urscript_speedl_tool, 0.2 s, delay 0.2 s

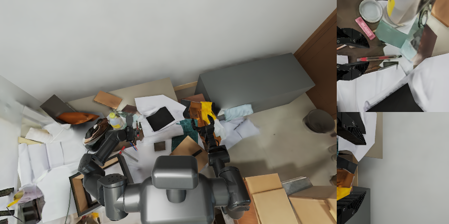R 220 1148 478, -21 24 95, 97 -3 22, 105. L -284 1324 405, -2 94 33, 100 0 7, 33. Camera 1394, -1 91 41, 100 1 0

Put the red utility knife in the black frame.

speedl(in_tool([0.000, 0.000, 0.000, 0.00, 0.00, 0.00]), a=5) # right
rq_move(0) # right
speedl(in_tool([0.011, 0.009, 0.032, 0.03, -0.04, -0.09]), a=5) # left
rq_move(177) # left
